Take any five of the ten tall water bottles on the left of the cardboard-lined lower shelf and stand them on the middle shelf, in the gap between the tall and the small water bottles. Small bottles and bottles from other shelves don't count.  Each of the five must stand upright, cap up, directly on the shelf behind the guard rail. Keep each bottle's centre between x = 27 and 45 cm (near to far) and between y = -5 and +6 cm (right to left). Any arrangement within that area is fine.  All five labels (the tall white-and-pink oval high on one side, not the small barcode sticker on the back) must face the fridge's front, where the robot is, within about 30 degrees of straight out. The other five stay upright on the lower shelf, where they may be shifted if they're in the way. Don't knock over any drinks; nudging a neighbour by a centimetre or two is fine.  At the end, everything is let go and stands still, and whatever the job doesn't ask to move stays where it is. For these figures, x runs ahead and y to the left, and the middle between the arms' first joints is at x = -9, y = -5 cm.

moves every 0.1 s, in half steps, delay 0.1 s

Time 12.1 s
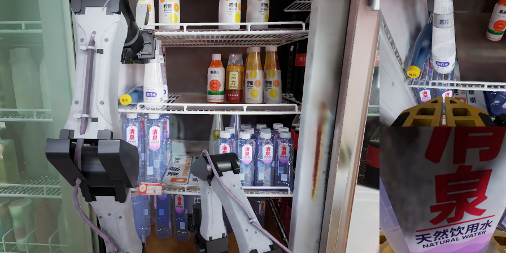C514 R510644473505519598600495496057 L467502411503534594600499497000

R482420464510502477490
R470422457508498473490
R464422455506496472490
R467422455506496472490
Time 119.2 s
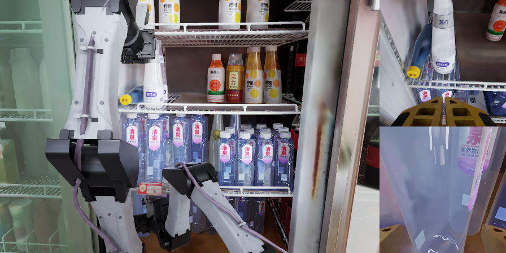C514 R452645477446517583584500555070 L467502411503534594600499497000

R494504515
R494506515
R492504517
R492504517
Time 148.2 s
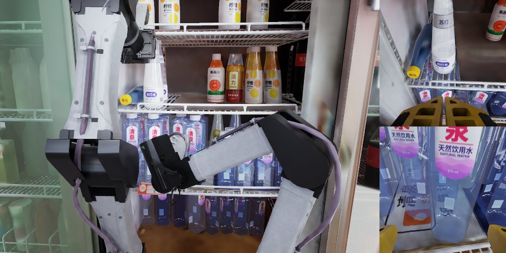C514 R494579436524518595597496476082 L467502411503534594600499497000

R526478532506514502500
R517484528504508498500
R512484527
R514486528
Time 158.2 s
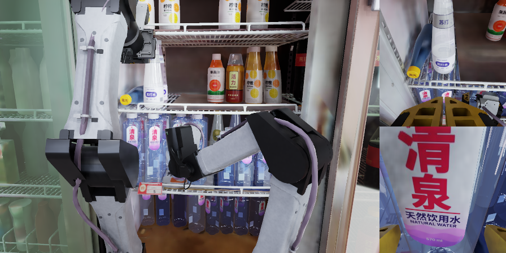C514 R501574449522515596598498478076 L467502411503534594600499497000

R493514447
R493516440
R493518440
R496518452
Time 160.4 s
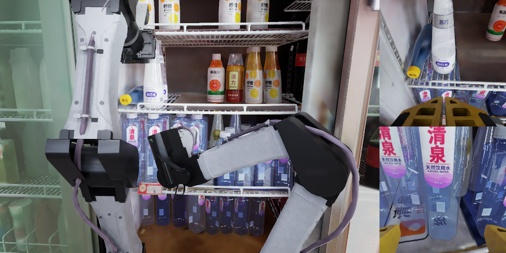C514 R498574432523515596597499477076 L467502411503534594600499497000

R500516490
R499510494
R500506497
R500504497
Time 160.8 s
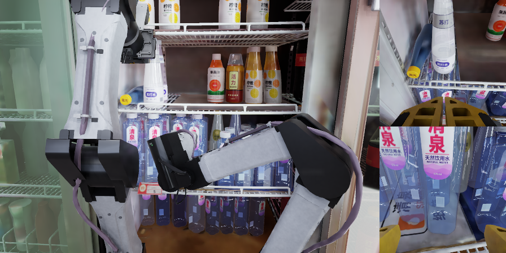C514 R498575431522516596597498478076 L467502411503534594600499497000

R500504497
hold
hold
hold
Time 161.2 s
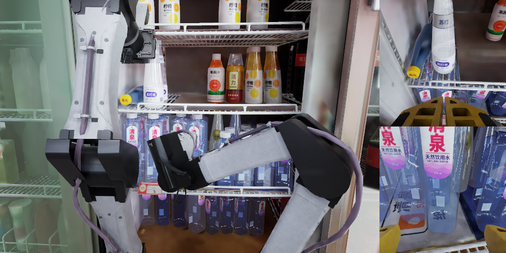C514 R498575431522516596597498478076 L467502411503534594600499497000

hold
hold
hold
hold
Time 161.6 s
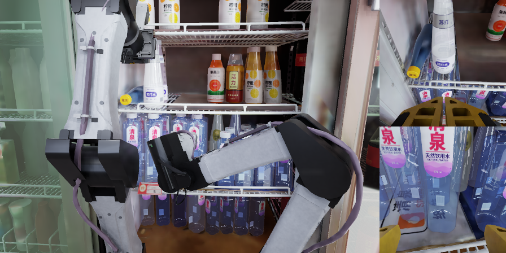C514 R498576431522516596598498478076 L467502411503534594600499497000

hold
hold
hold
hold
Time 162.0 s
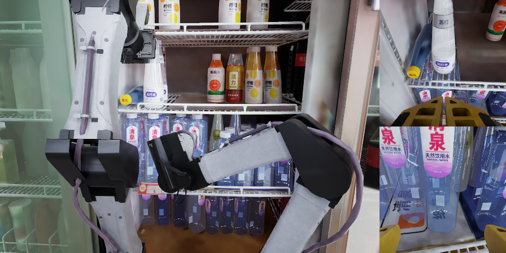C514 R498576431522516596598498478076 L467502411503534594600499497000

done
